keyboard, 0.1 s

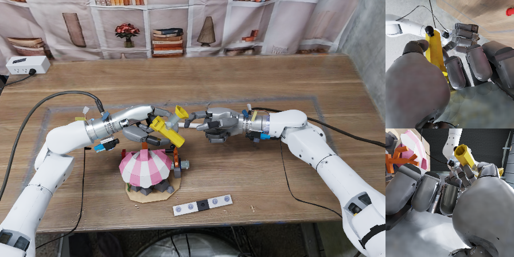R 4 653 454, -73 -24 -64, 64 -57 -52, 40, tips -50 -139 234, -49 -190 235, -14 -138 140, 5 -143 133, 21 -150 124. L -59 647 423, 79 40 -46, 50 0 86, 24, tips -65 151 220, -65 186 220, -32 150 130, -10 154 129, 2 168 110. Camera 875, 0 82 57, 100 0 0

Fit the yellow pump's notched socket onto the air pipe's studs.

R> a2 f1 k1 j1 z2 L> x8
